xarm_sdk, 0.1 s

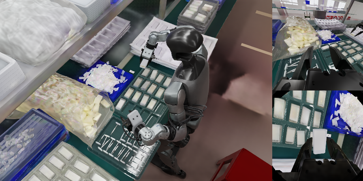R 295 -106 107, 8 43 -90, 96 22 19, 36. L 160 280 173, 90 -36 -23, -36 -93 7, 43. Camera -164 703 1070, 32 -51 -80, -84 -54 0
right.set_servo_cartesian([294.8, -106.5, 106.8, 168.4, -23.0, 107.3])
right.set_gripper_position(379)
left.set_servo_cartesian([160.3, 280.4, 173.5, 164.0, -76.3, -5.4])
left.set_gripper_position(451)

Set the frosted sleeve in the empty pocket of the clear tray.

right.set_servo_cartesian([294.6, -106.7, 106.7, 168.4, -23.0, 107.2])
right.set_gripper_position(0)
left.set_servo_cartesian([152.6, 286.2, 176.7, 168.9, -74.7, -8.5])
left.set_gripper_position(458)
